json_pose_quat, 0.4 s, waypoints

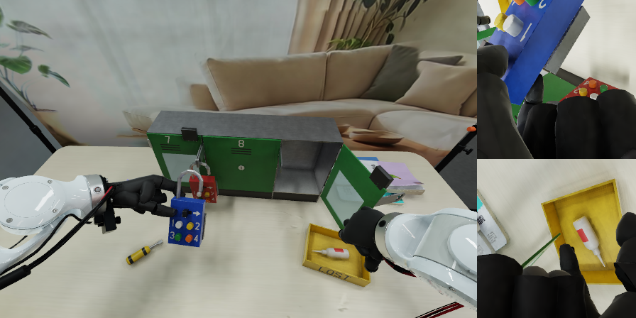R 352 -298 128, -24 -17 -95, -97 -4 25, 50, tips -18 -122 198, -15 -182 196, -20 -127 109, -5 -129 101, 11 -124 92. L 412 127 217, -28 -93 -25, 78 -6 -62, 21, tips -21 121 189, -25 152 183, -34 122 110, -15 126 105, -3 128 97. Camera 161 -12 613, 71 1 -70, 0 -100 -1
{"right": {"position": [0.352, -0.298, 0.128], "rotation": [0.148, 0.719, -0.678, -0.029], "gripper": 0.050, "thumb": [-0.018, -0.122, 0.198], "index": [-0.015, -0.182, 0.196], "middle": [-0.020, -0.127, 0.109], "ring": [-0.005, -0.129, 0.101], "little": [0.011, -0.124, 0.092]}, "left": {"position": [0.412, 0.127, 0.217], "rotation": [0.173, 0.436, 0.662, -0.585], "gripper": 0.021, "thumb": [-0.021, 0.121, 0.189], "index": [-0.025, 0.152, 0.183], "middle": [-0.034, 0.122, 0.110], "ring": [-0.015, 0.126, 0.105], "little": [-0.003, 0.128, 0.097]}}

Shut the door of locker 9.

{"right": {"position": [0.337, -0.332, 0.206], "rotation": [0.125, 0.703, -0.681, -0.159], "gripper": 0.066, "thumb": [-0.025, -0.114, 0.201], "index": [-0.021, -0.189, 0.198]}, "left": {"rotation": [0.173, 0.435, 0.661, -0.586], "gripper": 0.000, "ring": [-0.015, 0.126, 0.104]}}
